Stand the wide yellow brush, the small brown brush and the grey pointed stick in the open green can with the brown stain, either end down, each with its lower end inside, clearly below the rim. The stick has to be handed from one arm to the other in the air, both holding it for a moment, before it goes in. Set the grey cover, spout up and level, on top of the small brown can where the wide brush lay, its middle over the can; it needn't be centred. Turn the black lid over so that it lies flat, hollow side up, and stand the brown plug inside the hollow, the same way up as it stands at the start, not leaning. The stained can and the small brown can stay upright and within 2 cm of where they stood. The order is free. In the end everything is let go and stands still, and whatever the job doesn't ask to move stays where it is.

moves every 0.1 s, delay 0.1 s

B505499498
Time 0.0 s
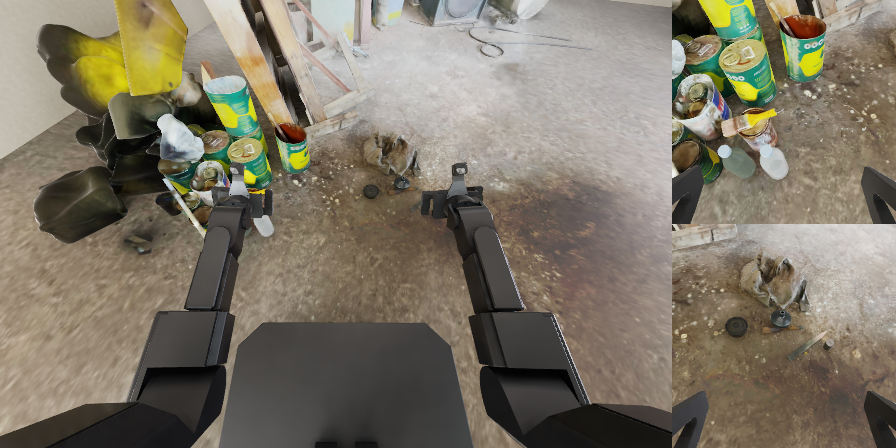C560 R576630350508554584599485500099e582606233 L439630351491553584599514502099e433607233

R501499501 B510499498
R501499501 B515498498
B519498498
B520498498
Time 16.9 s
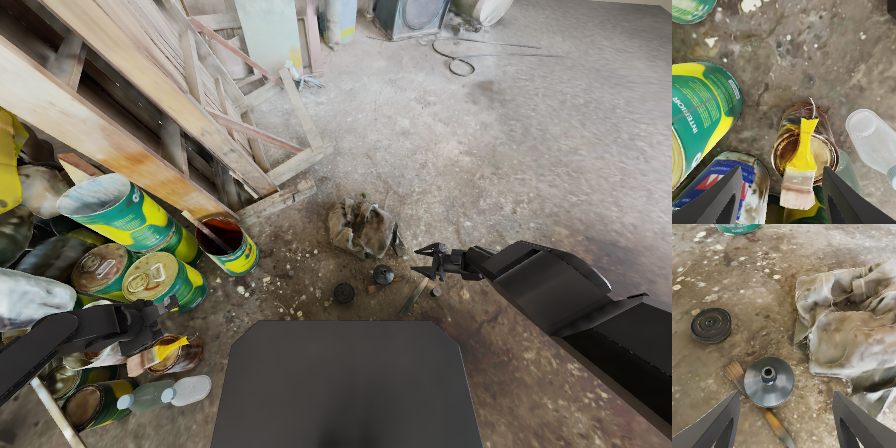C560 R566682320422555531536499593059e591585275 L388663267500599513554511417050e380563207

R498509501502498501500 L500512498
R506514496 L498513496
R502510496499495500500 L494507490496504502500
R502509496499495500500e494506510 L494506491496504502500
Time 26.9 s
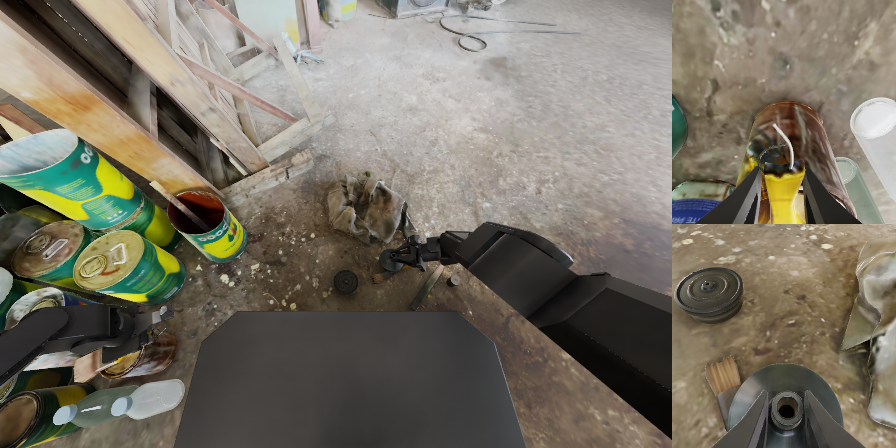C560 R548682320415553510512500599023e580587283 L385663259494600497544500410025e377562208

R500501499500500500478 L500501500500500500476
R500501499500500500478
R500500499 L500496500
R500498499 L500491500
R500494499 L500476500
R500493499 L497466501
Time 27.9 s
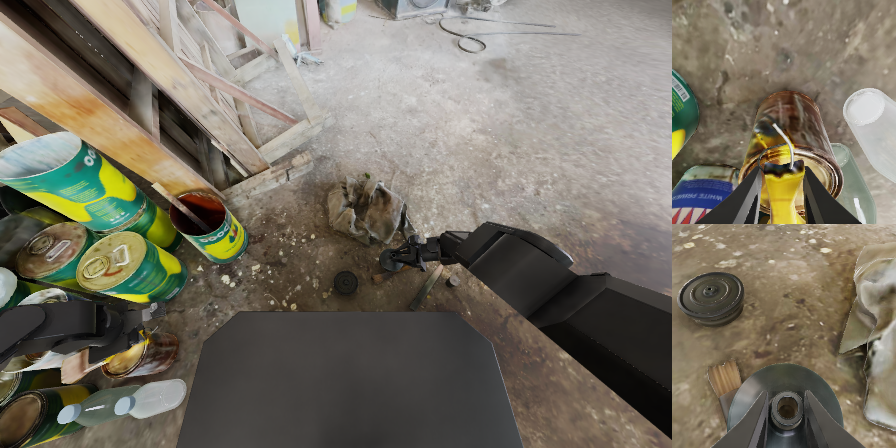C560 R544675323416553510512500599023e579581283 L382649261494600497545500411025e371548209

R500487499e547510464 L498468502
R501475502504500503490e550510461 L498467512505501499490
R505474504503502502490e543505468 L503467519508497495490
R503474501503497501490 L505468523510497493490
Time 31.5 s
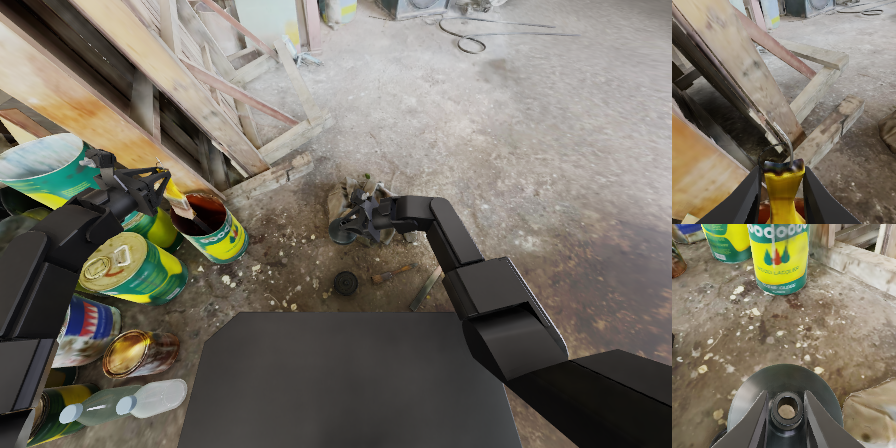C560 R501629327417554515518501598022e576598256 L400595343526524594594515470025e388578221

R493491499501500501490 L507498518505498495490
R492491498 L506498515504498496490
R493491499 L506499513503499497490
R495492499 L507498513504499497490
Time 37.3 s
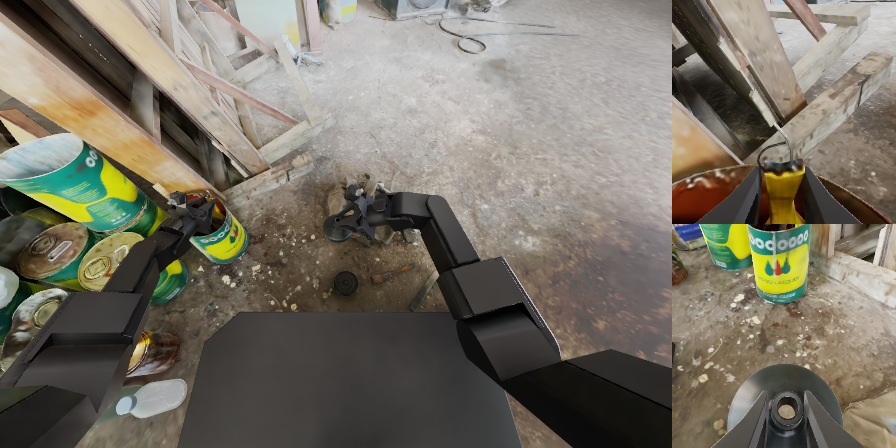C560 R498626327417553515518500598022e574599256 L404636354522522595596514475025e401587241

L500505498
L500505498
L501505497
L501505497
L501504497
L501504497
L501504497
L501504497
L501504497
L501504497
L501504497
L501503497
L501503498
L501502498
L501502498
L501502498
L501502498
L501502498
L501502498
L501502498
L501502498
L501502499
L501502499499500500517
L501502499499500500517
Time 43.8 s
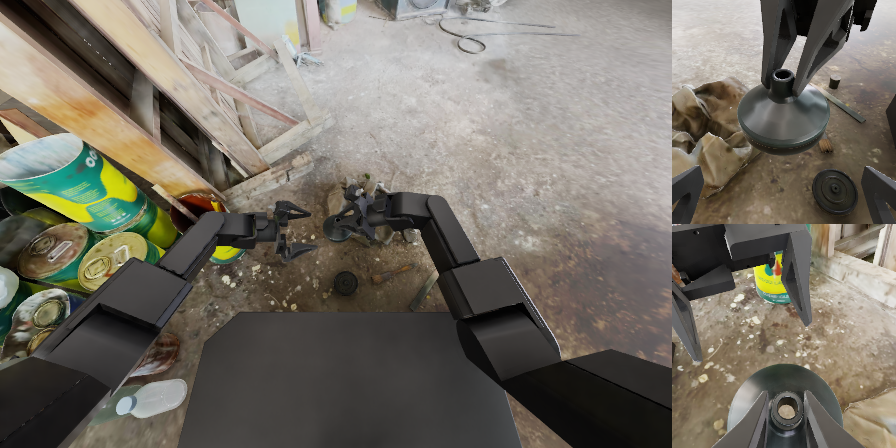C560 R498626327417553515518500598022e574599256 L484631323592534519521498402099e406587254

L502492507502501500500
L504493506502503500500
L504493506502503500500
L501492509
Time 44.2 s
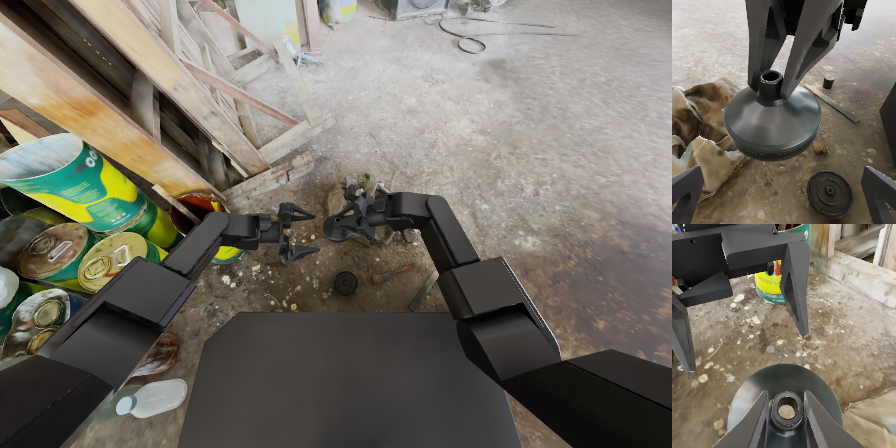C560 R498626327417553515518500598022e574599256 L486631322593535516517498402099e407588255

L498491510
L497491510
L497491510
L497490510
L497490510
L497490510
L497490510503500500500
L497490510503500500500
L497490510
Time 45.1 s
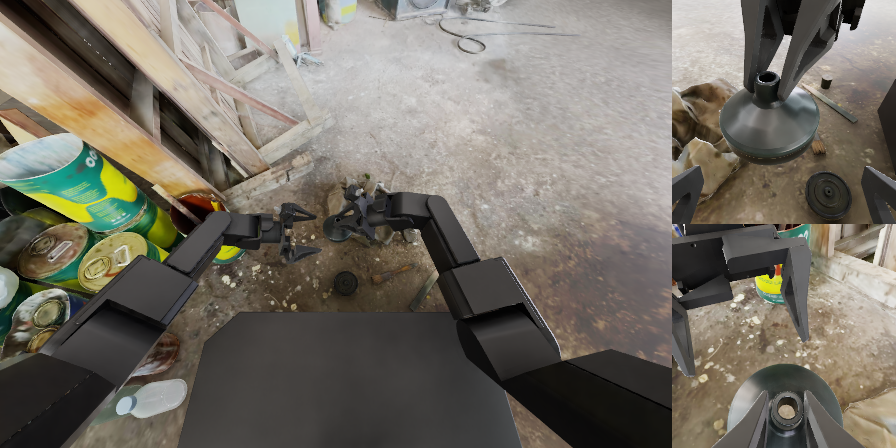C560 R498626327417553515518500598022e574599256 L487632321593535515517498401099e408588256

L497490510
L497490510
L497490510
L497492508
L497496504
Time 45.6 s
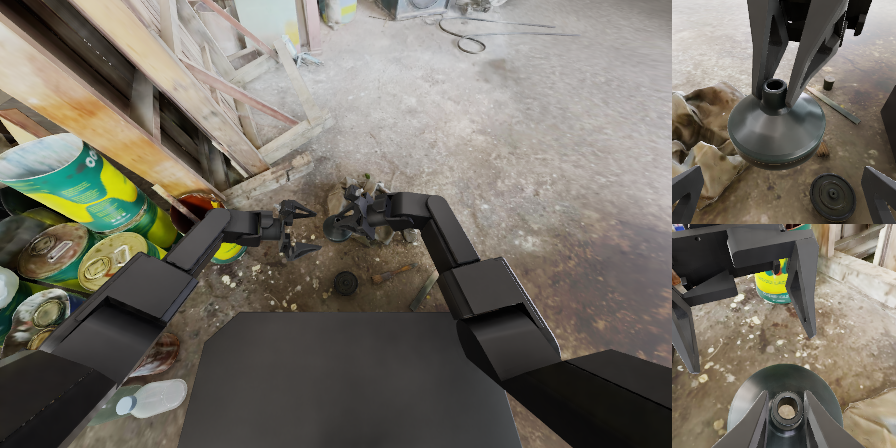C560 R498626327417553515518500598022e574599256 L487630323593534516517499401099e408587257

L497498502
L497498502
L497498502
L497498502
L497498502
L497498502
L497498502
L497498502
L497498502
L498498501
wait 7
L501501501
L504502501
L511505502
L518507503
L525508503
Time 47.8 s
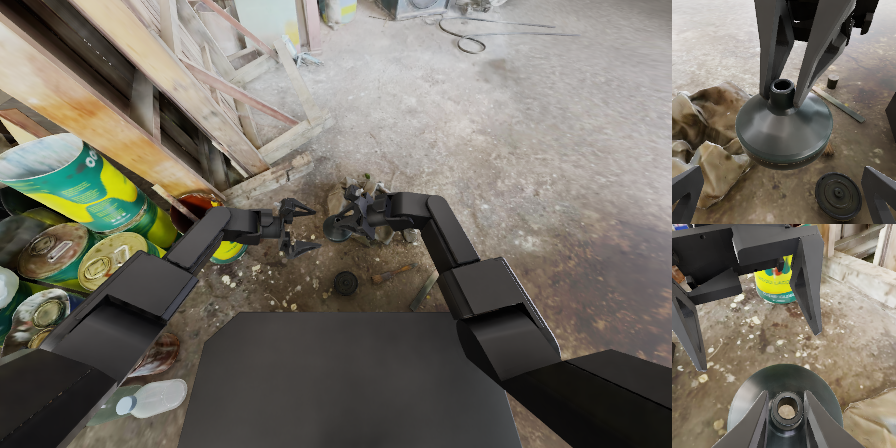C560 R498626327417553515518500598022e574599256 L487630325592535517518501402099e408587257

L530508501
L521506500
L517505500
L516506501
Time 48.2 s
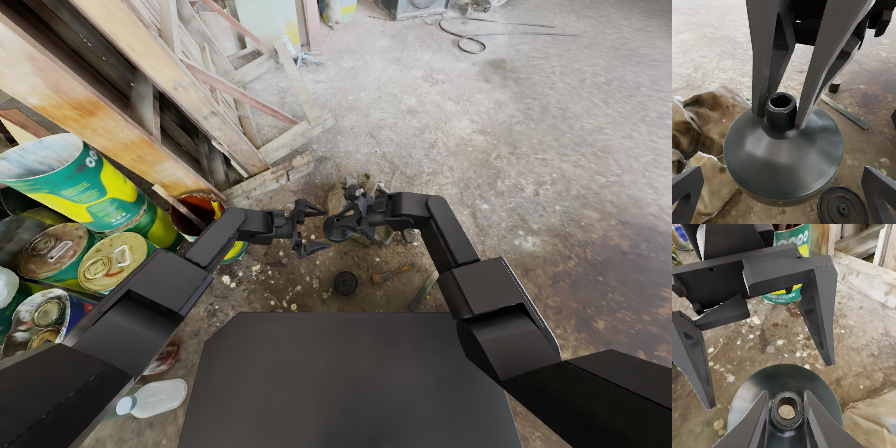C560 R498626327417553515518500598022e574599256 L493633326592535517517501402099e413589260

L520505501
L520503500
L516503500
L514504500
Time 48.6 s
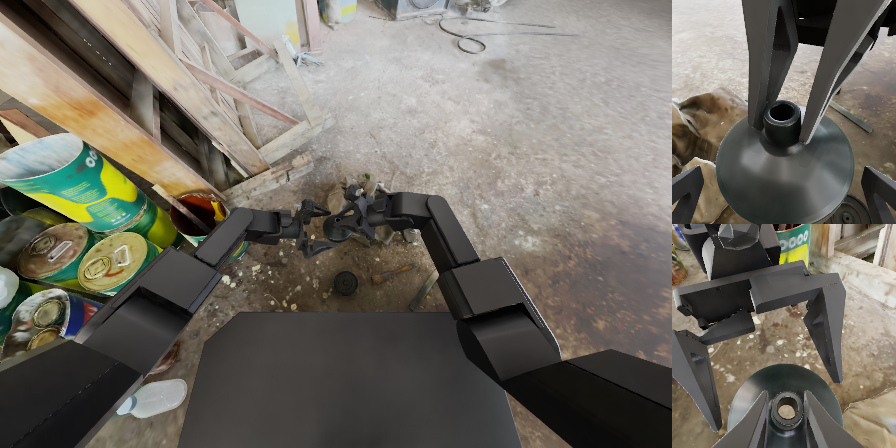C560 R498626327417553515518500598022e574599256 L497634326592535517518501402099e416590261

L515504500
L514502499
L513501499
L512502499
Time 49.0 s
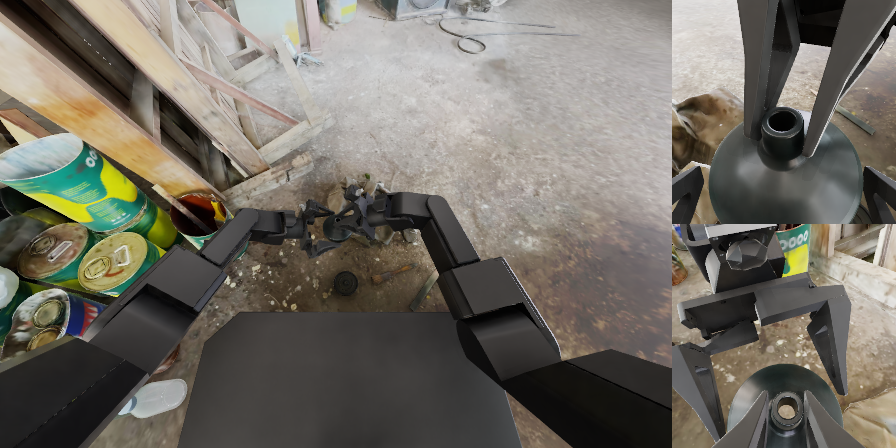C560 R498626327417553515518500598022e574599256 L499635327592534517518501402099e417590262

L511502499
L510501498
L508500499
L508500499
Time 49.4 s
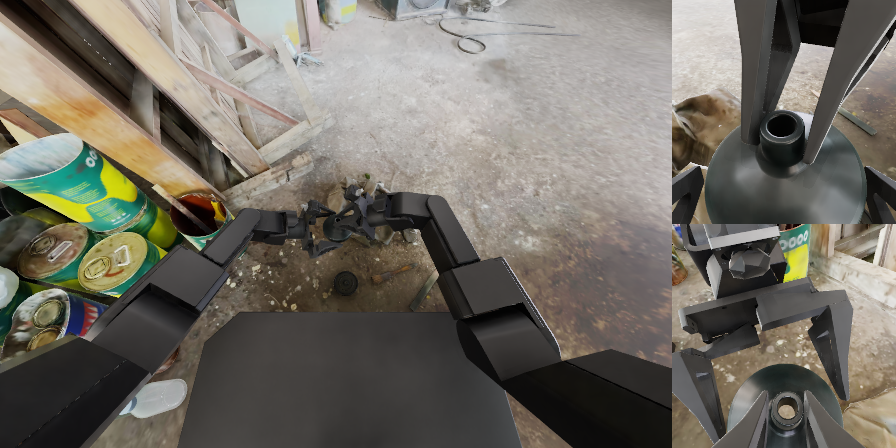C560 R498626327417553515518500598022e574599256 L500636327592535517518501402099e418590262

L508500499
L508500499
L508500498
L506500498
L503500499
L502500499
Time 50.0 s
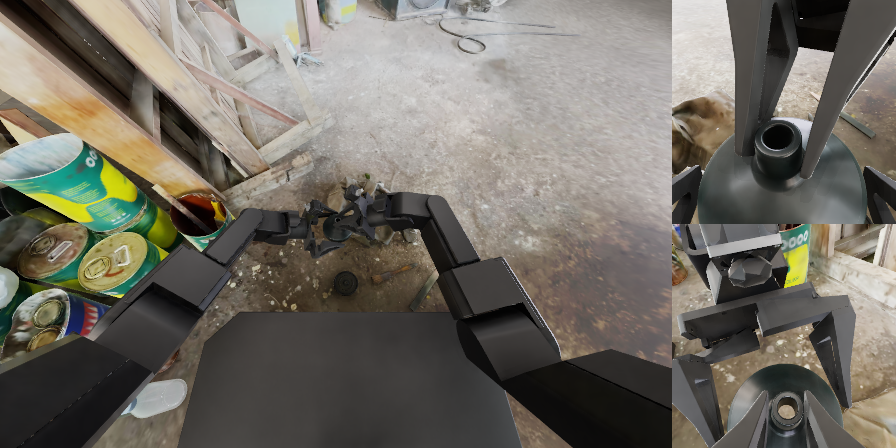C560 R498626327417553515518500598022e574599256 L502636327593534516517500401099e419591263

L502501499
L502500499
L502500499
L502500499
L502500499
L502500499
L502500499
L502500499
L502500499500500500460
L502500499500500500460
L502500499500500499460
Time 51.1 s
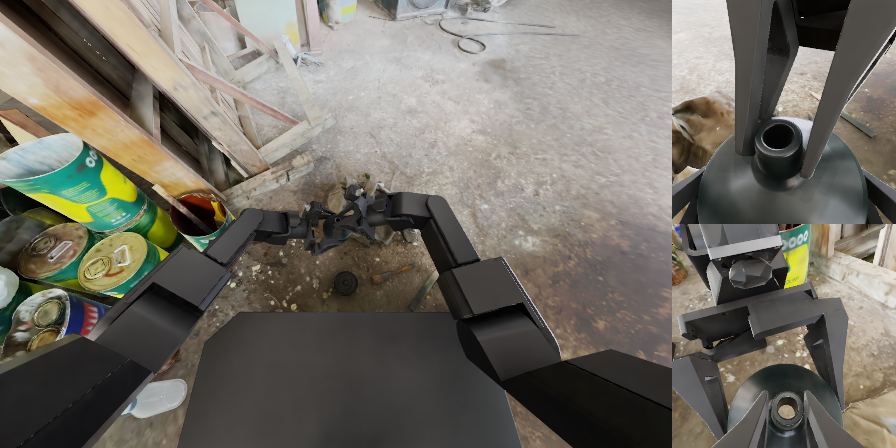C560 R498626327417553515518500598022e574599256 L502636327593534516517500401084e419591263

L502499499500500499460
L502500499500500500460
L502500499500500500460
R500499500500500500514 L502499499
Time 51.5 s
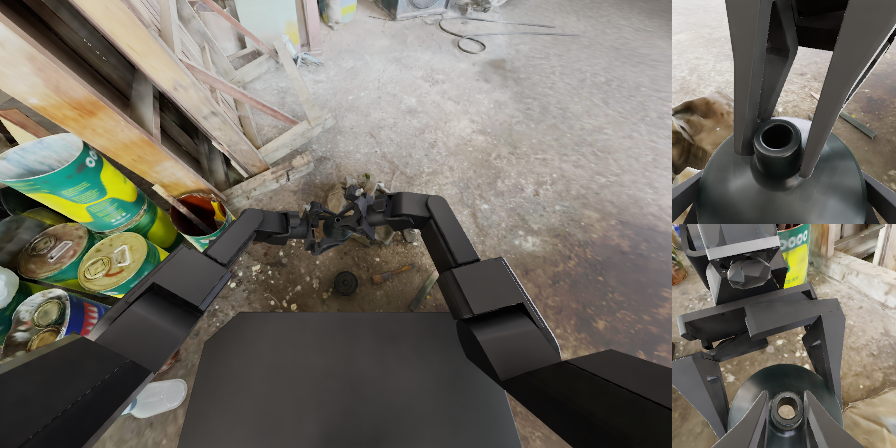C560 R498626327417553515518500598022e574599256 L502636327593534516517500401082e419591263

R500500500500500500514 L502499499
R500499500500500500513 L502499499
L502499499
L502499499
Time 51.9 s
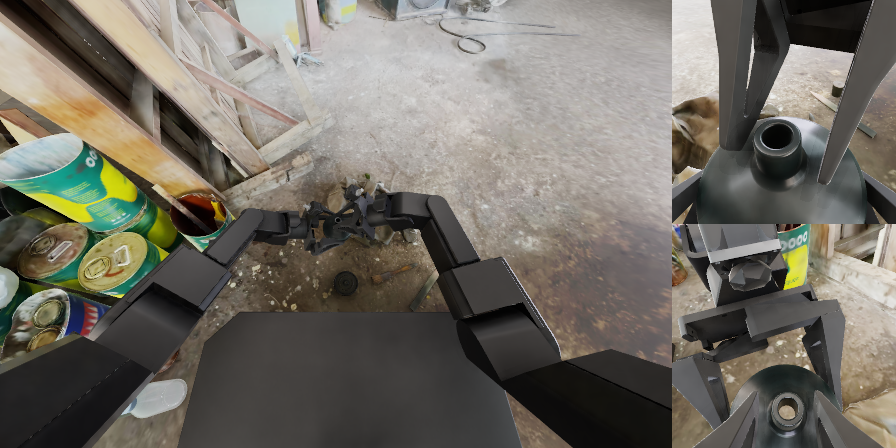C560 R498626327417553515518500598034e574599256 L502636327593534516517501402082e419591263

L502499499
L502499499
R504497499 L498500498
R508494498 L495501498
R519488497 L485504496
R530485496 L475507495
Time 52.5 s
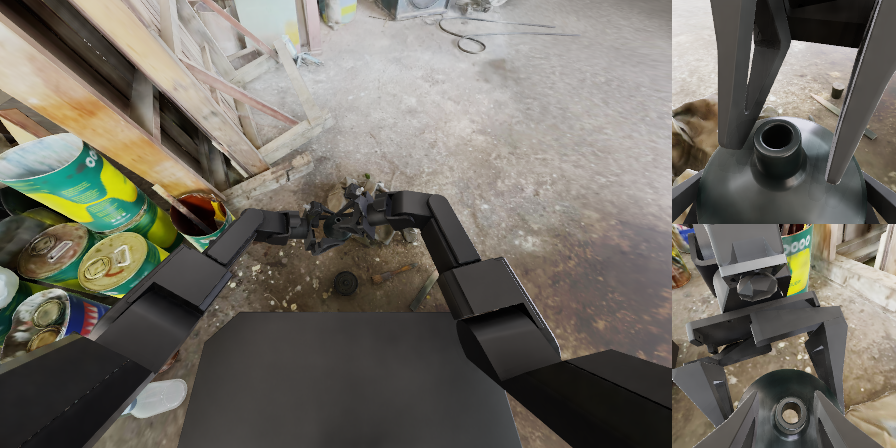C560 R498623326416552514517500599035e575599256 L502635327593533516517501401082e418591262

R538490498499504496535 L464508494499495502490
R537494498497506494535 L457507494498491503490
R525500497495508492522 L457500489498486501490
R518507497493510489500 L459494489500483501490
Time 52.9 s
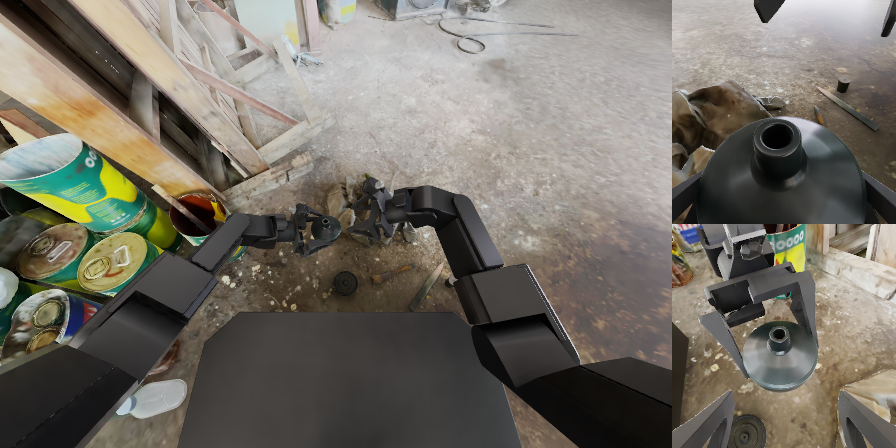C560 R508619325419556516522503598067e580599252 L492637326591534523525500403082e413590257

R513509497491511489500 L459488489501482500490
R511509496491511489500e501502491 L459486490501481500490
R508508496491511489500e498502492 L459486491501480500490
R506509494491510489500 L460486489501481500490
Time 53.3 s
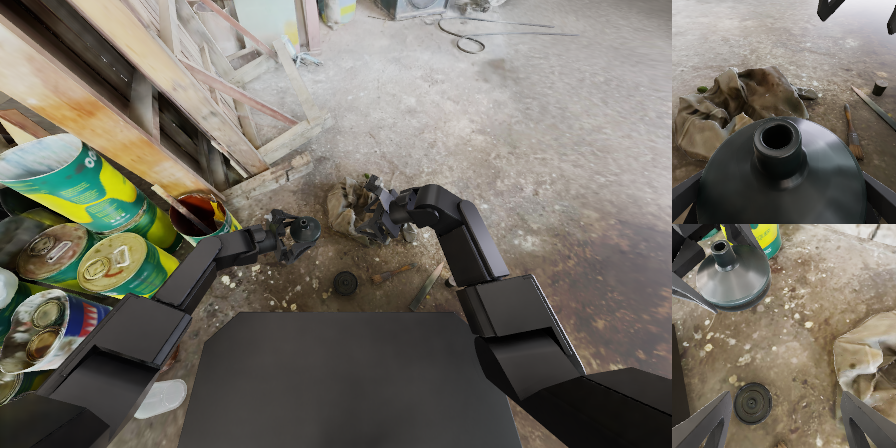C560 R515623325433572521540511591069e580600249 L478633325582534547550499413082e408593238

R504509494491510490500 L460486489500481501490
R500508495491510490500 L460484490500481501490
R501508496491510489500e495500502 L461483490501481501490
R502508497491510489500e499498504 L462484490501481500490
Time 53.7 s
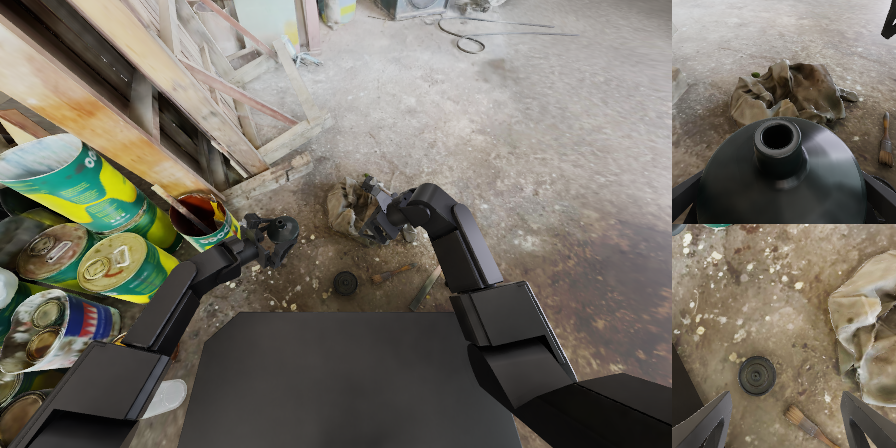C560 R518627324451585519559517579069e577601247 L461629322562535570575500434082e407593219

R506509496492508487500 L464484489501481500490
R508509499492510488500 L466484490501481500490
R503507499492511489500 L470484489501482498490
R499507498491510490500e499496513 L469484490501481498490
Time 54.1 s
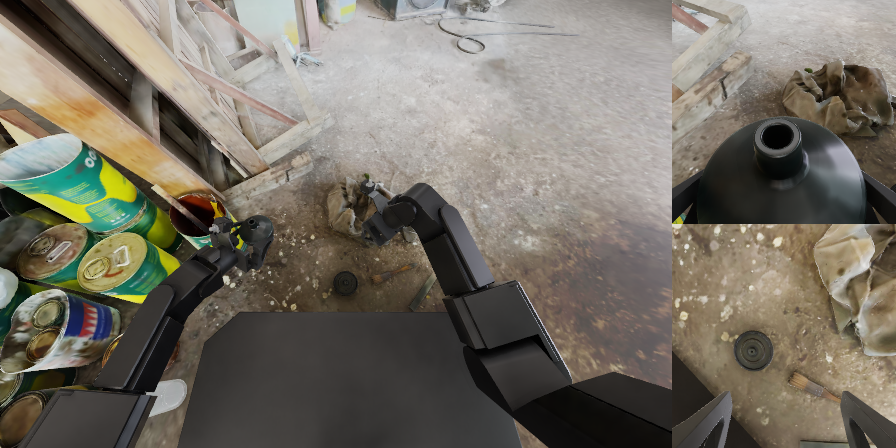C560 R522632322470595513573514566069e577600250 L447624320541535585590500457082e409593206

R501508498491510490500e526482531 L466485490501480499490
R508508500491508487500 L468484490501481500490
R522511503492508483500 L468486488500481500490
R517512501491509484500 L467487487501481500490
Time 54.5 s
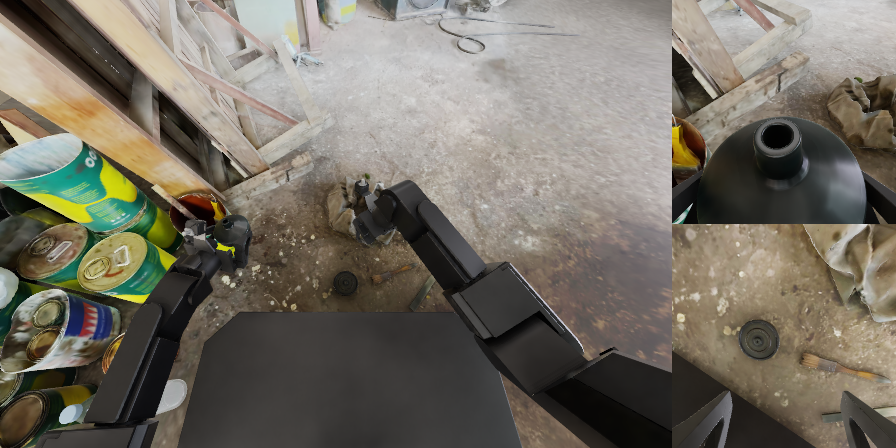C560 R522634322483598504585513551069e582593262 L433619318515535593599500484082e416594197

R514513499490508485500e519458554 L468492482501481500490
R518512502491508484500 L467497478500480500490
R522513504494511485500 L468501475499480500490
R519515500494513488500e498481523 L469501474500481500490
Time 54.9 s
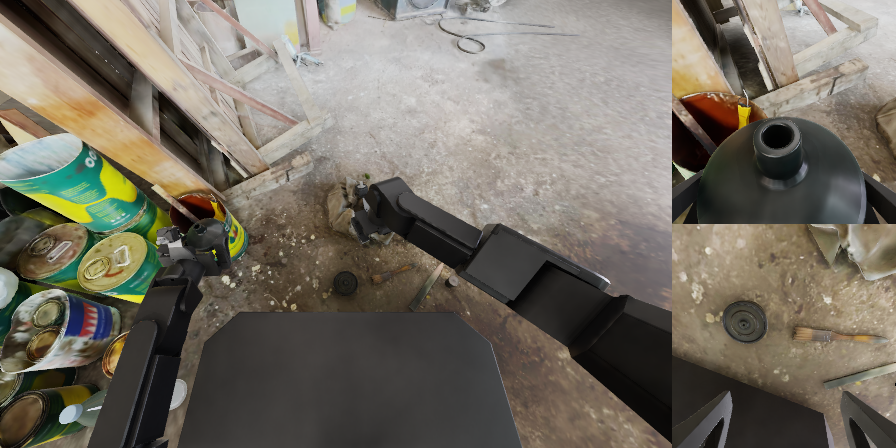C560 R524637321499600493593504537069e587582278 L419618312488534593599500512082e424595190

R514511499496508492500e501484517 L481500482500489500490
R515510505501509494500 L480501482500488500490
R516511505503516496500 L472500479500484500490
R515511501501512496500 L480500482500488500490
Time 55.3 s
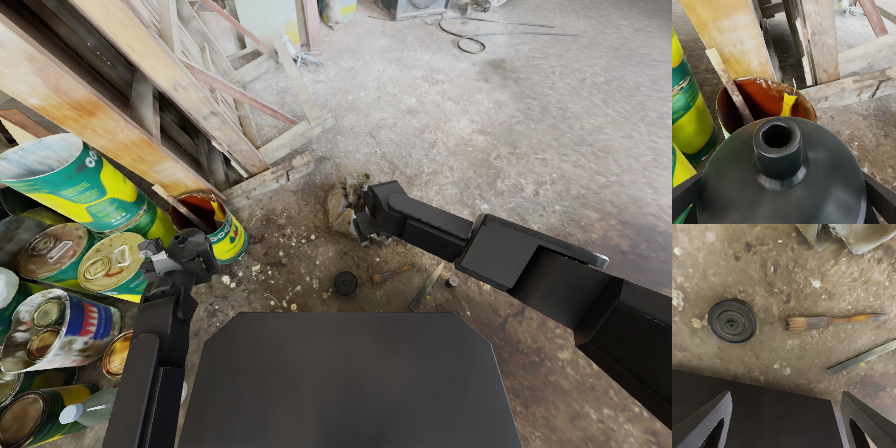C560 R526640320503599490597499524069e586578283 L411619307473534590596499529082e431595187

R512514498501512497500e502496502 L480501481499488501490
R513516499503517497500e502496502 L472500478500484501490
R512512497501509496500 L480500482500488500490
R513510501502510497500 L480501482499488500490
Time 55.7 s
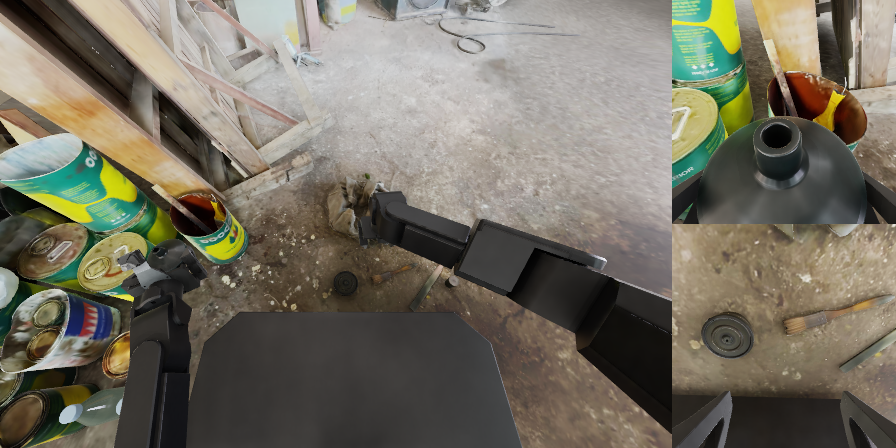C560 R528646319503600491600497506069e585579282 L403620300456534583588499547082e438596185

R514514500503516497500 L472501479499484500490
R511512498501512498500e500501498 L479499484500488500490
R509515494500512498500e499502497 L480500486501488501490
R510514498503515497500 L472500483501483501490
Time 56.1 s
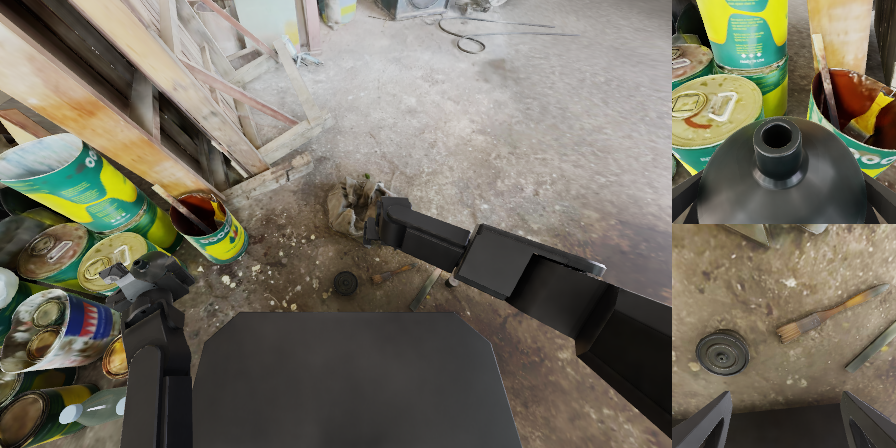C560 R532650318504600493599496488069e585581280 L394621293442535574579500561082e443597184

R508509501502511498500 L479500487500488500490
R504513495500512499500 L480501487500488500490e500502505
R507515496502516498500 L472501481500483501490e499503508
R505512496501512499500 L481500490500490501490
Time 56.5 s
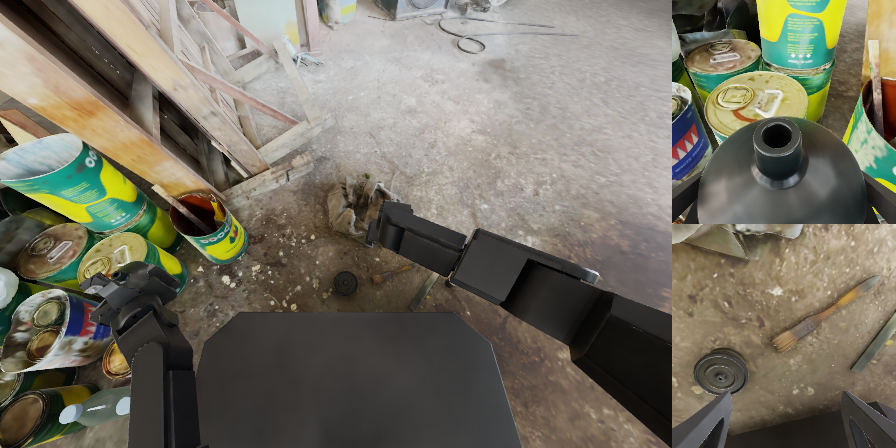C560 R535653319506600498594494468069e584584277 L384622285426535558562501579082e447599187

R506513495501512499500 L482501489501489500490
R509513500504517498500 L478505480501484500490
R509518496503520498500 L479511474500479500490
R508520492501520498500 L484514474500480500490
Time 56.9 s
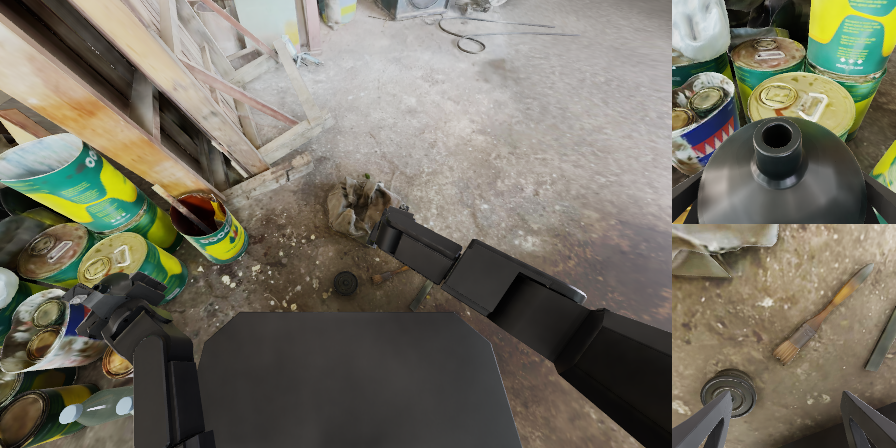C560 R537658318507600502586495449069e580590270 L376624278415534541544501590082e449600191

R509519493502520498500 L488517474500480499490e506504513
R510518495502520498500 L486517471499480499490e501504512
R509519492501520499500 L486516476499483500490
R509519493502520498500e469518471 L485514477501481500490
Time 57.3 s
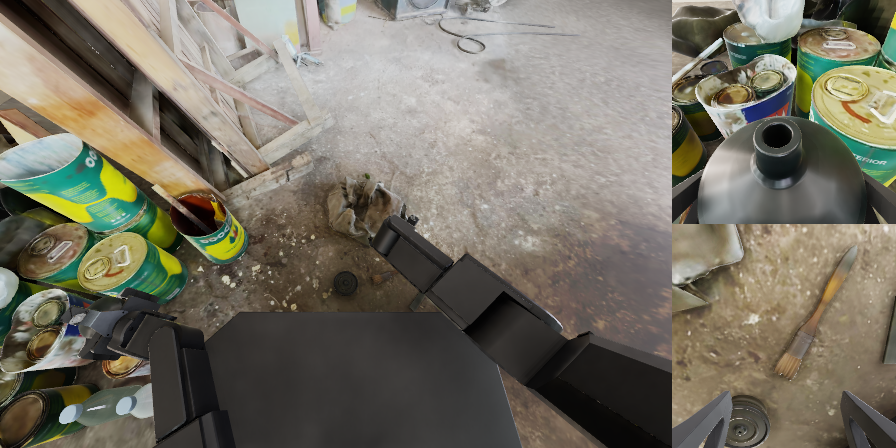C560 R540663318509600504572497430069e574596262 L373629268408534519521501598082e453602196

R509518492501519498500e467516472 L488516474501480499490
R503519488499518501500 L491516476500483499490e498503514
R506515491500513499500 L492512481499487499490e492501509
R506512493500511500500 L490507487498492500490
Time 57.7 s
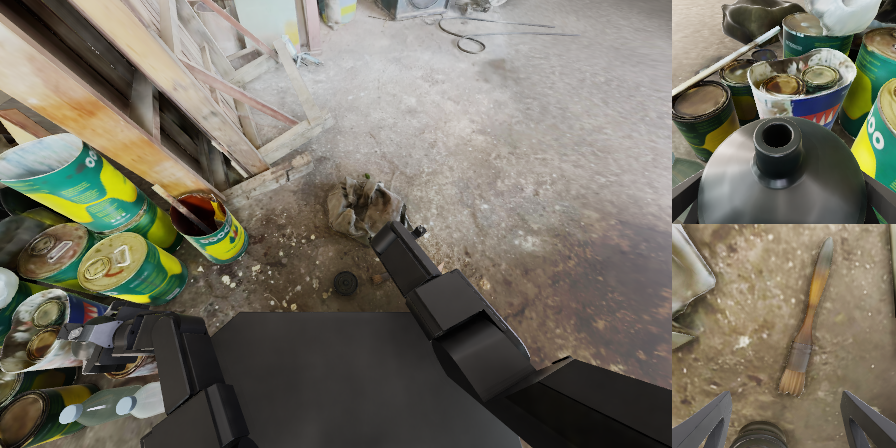C560 R543669317512599506553499415069e563602254 L370636258407536495495500600082e455604203

R505510493499509500500 L486500492500493502490
R502509492499507500500 L486499492501492502490
R501509493499506499500 L487499491500493502490
R500509492499505500500 L488499492500495501490e486500502
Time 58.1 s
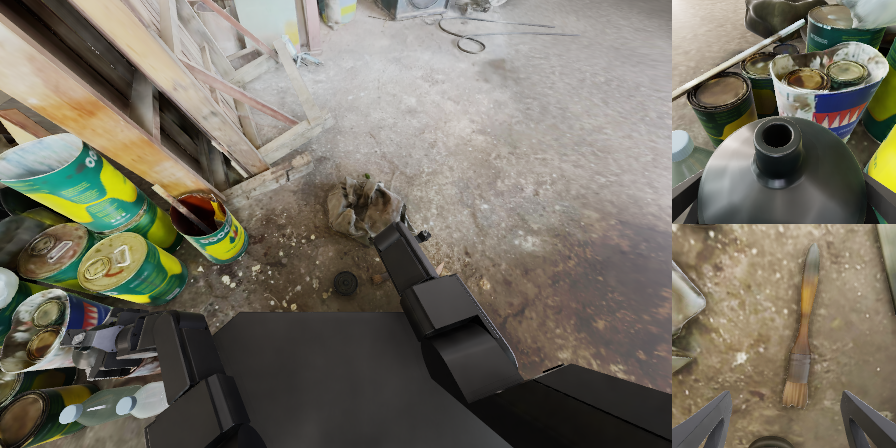C560 R545671317515599507542501409069e558603251 L368639255408535485484501599082e455605207

R499508492498504501500 L489498494500496501490e485499499
R501507492498504500500 L487494495499497503490
R501507493499505500500 L489497493500496502490
R499507493499504501500 L491499494500496501490
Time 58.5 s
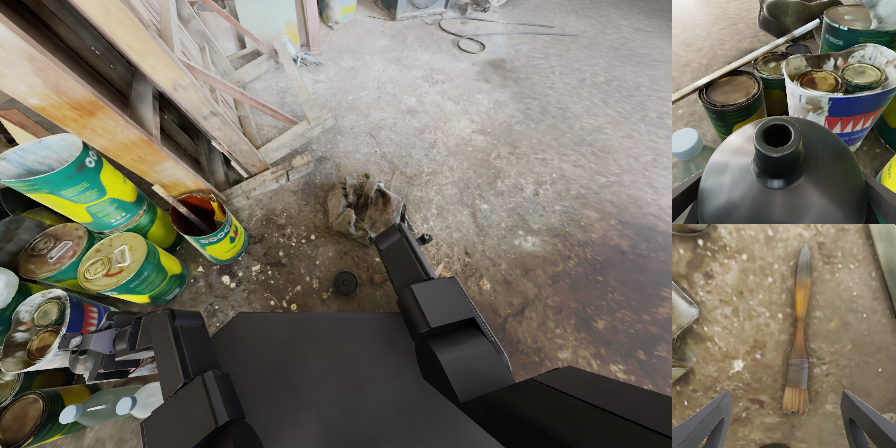C560 R546672316515599507538501408069e556603250 L367640253409535481480501598082e453605208

R498506492498502501500 L491497496500497502490
R499505493 L492496499e490499499
R499505494 L493496498e490499497
R499504494 L490493500
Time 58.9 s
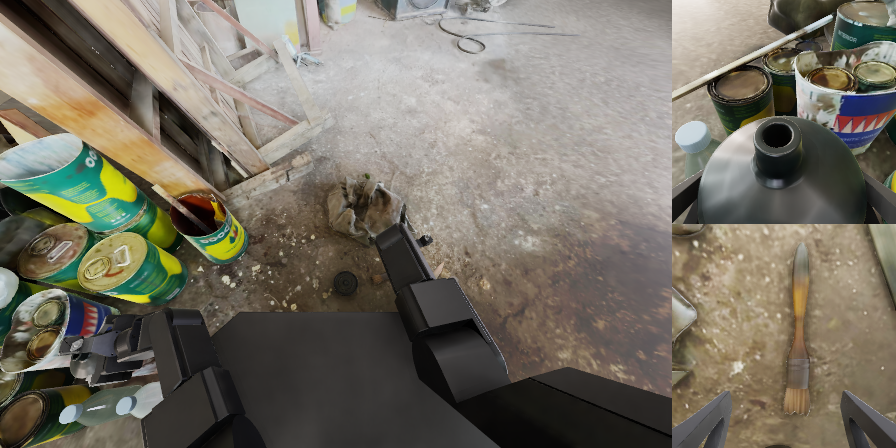C560 R546673316515599507536501407069e555604249 L367641252410536477476500597082e453606209

R499504494 L490493498
R499503495 L491493498
R499503495 L491493498
R498503495 L491493498
R499503495 L491493498
R499503495 L491493498
R498503495 L494495498
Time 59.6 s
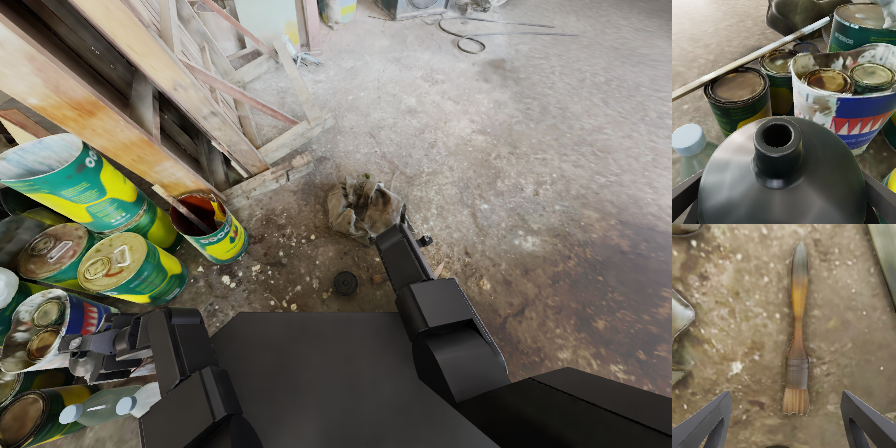C560 R546673316515599507536501407069e555604249 L366640252409535477476500597082e452606209

R498503495 L497498498
R498503495 L499499498
R498503495 L499499497
R498503495 L499499498
R499503495 L499499497
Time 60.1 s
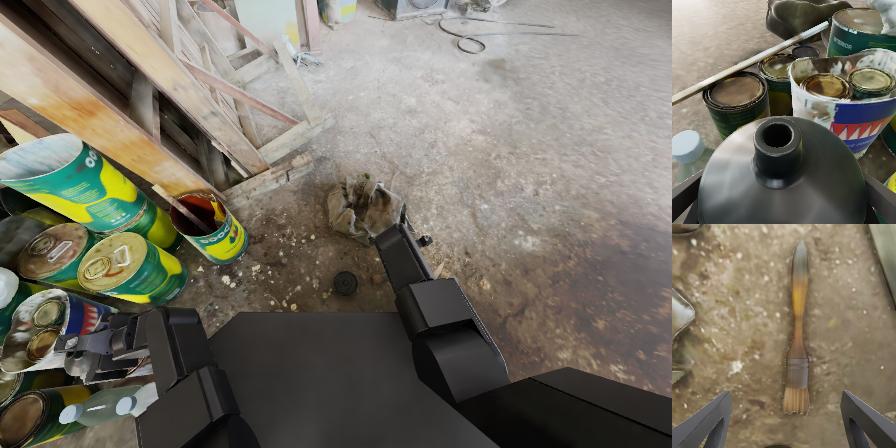C560 R546673316515599507536501407069e555604249 L365639252409535477476500597082e451606209

R500503496 L499499497
R500501498 L499499497
L499499498
L499499498
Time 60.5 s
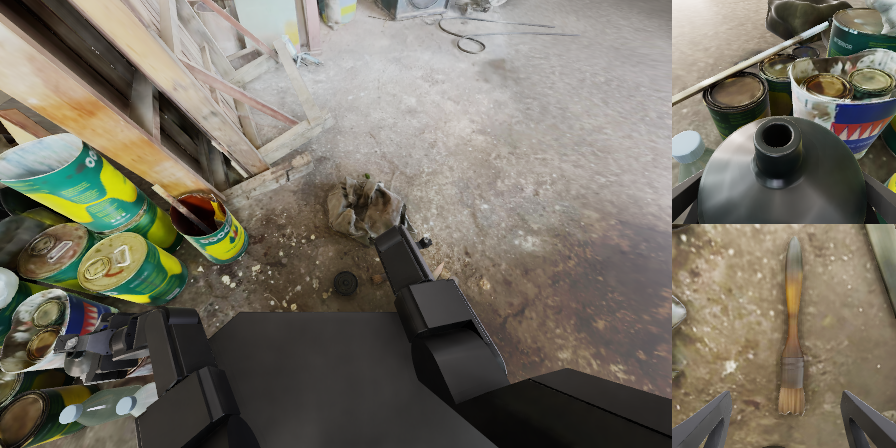C560 R546674315515599506536500407069e554604249 L365639252409535477476500597082e451605209

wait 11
R500501500 L500503500
R499503500500500501500 L500506500
R498508498499501502500 L500514499
R498512495498501503500 L501521499
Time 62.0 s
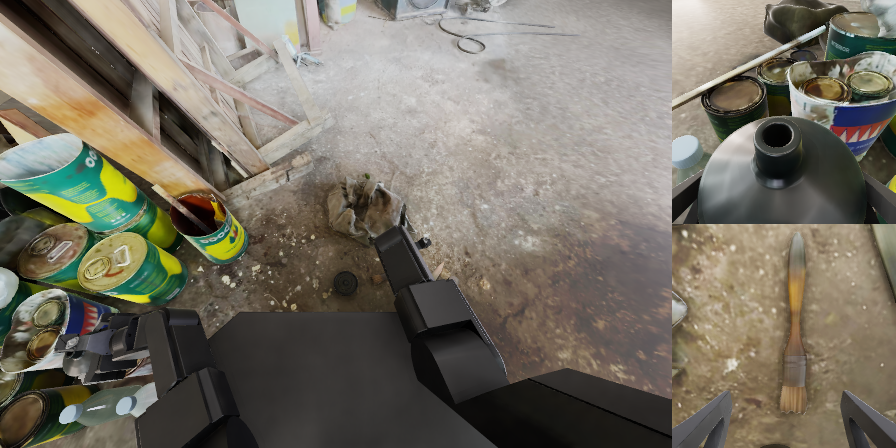C560 R545675315513599506536501407069e554604249 L364640252408533479477500597082e450605208

R497516494497501504500 L502525498
R499511497498500503500e503499503 L504518503501499497490e495500504
R501504499e503499503 L505509505502499497490e491499500
R502506502500500501500 L500507507
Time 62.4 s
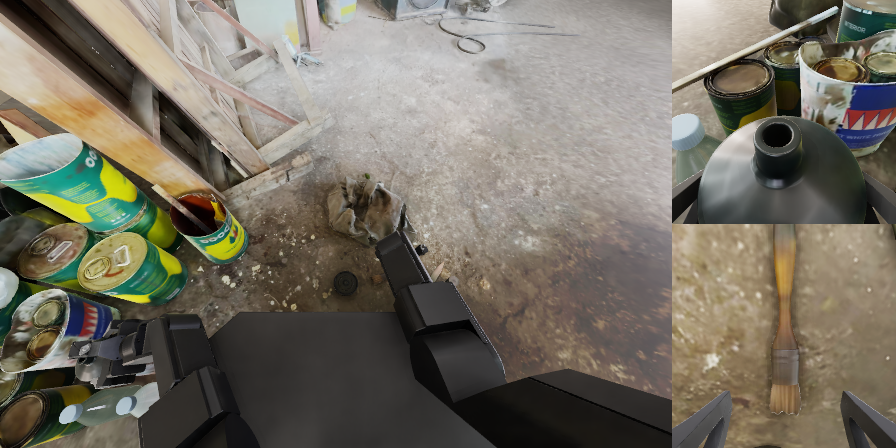C560 R542680311507600502535499406069e554604248 L365648251409535478477501597082e450605209

R504505503e503498504 L498506501e493499499
R505503500e503498503 L502508497e492498497
R507499504e503499503 Le490498496
R507498505e503499503 Le490498496
